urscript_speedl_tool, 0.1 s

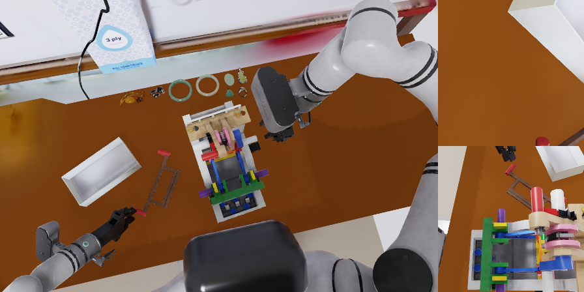R 104 684 218, -27 96 -8, -33 -1 94, 25. L -238 929 49, 43 74 51, 27 -64 72, 24. Camera 975, 0 97 25, 100 0 0

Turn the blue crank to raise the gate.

speedl(in_tool([0.001, -0.005, 0.009, 0.00, 0.00, 0.00]), a=5) # right
rq_move(155) # right
speedl(in_tool([0.000, 0.000, 0.000, 0.00, 0.00, 0.00]), a=5) # left
rq_move(158) # left
